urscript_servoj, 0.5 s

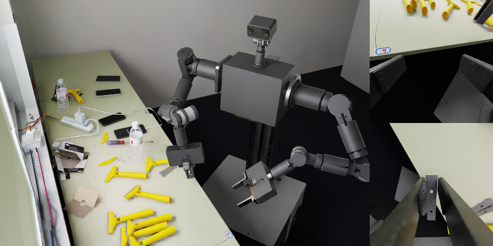R joints 157 -101 39 63 56 -106 -147, 481 -114 67, -7 20 -98, 45 -87 -20, 18. L joints -121 -52 166 -122 -19 47 -38, 494 132 77, 40 -63 -66, -76 -63 14, 86. Torso joints 489. Base. Camera 1614 565 1258, -70 -44 -56, -53 85 0
servoj([2.7383, -1.7675, 0.6854, 1.1039, 0.9796, -1.8486, -2.5672]) # right
rq_move(202) # right
servoj([-2.1140, -0.9153, 2.8950, -2.1278, -0.3272, 0.8242, -0.6681]) # left
rq_move(0) # left
set_torso([0.489])
set_base([0.000, 0.000, 0.0000])

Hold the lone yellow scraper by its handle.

rq_move(215) # right
rq_move(2) # left
set_base([-0.002, -0.025, 0.0113])
